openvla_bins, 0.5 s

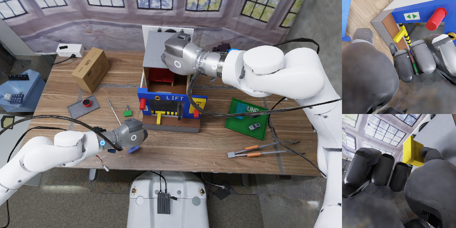R 20 -201 576, -1 -66 75, 98 15 15, 18, tips -50 -147 236, -47 -173 236, -21 -141 139, -5 -146 136, 10 -156 126. L -151 71 752, -16 -24 96, 96 -27 9, 41, tips -49 137 229, -49 189 229, -19 147 133, 2 149 132, 19 156 121. Camera 880, 2 -44 -90

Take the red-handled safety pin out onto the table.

129 127 126 128 128 128 0 128 128 128 128 128 128 128 128 128 128 128 128 128 128 128 141 95 96 125 139 149 117 128 128 128 128 128 128 128 128 128 128 128 128 128 128 128
